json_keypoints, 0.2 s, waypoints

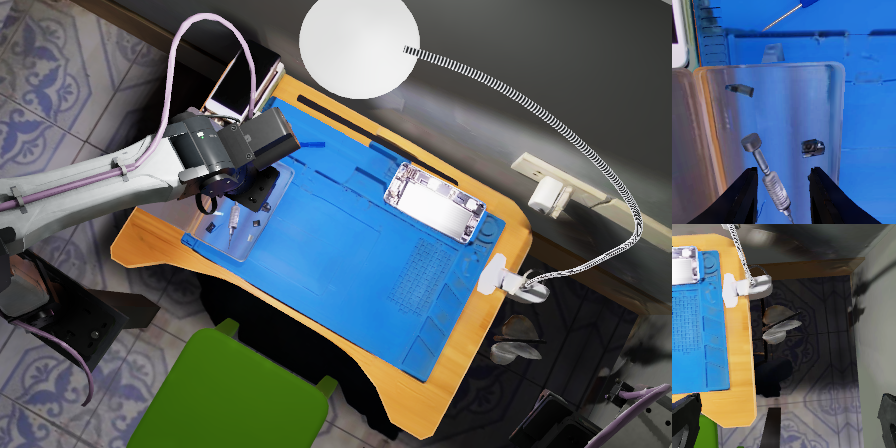R 276 -354 299, 46 -1 -89, -1 -100 1, 90. L 323 150 85, 15 0 -99, 5 -100 0, 26. Camera 226 -69 975, 13 8 -99, 55 -83 0
{"right": {"points": [220.7, -352.6, 405.9, 276.5, -299.0, 299.0, 275.8, -408.5, 299.9]}, "left": {"points": [305.0, 149.5, 204.0, 324.6, 126.8, 85.5, 322.3, 173.0, 85.3]}}

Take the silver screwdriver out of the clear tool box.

{"right": {"points": [220.6, -352.6, 405.9, 276.5, -298.9, 299.1, 275.8, -408.5, 299.9]}, "left": {"points": [282.9, 154.1, 214.2, 312.4, 139.8, 96.4, 297.7, 184.7, 96.7]}}
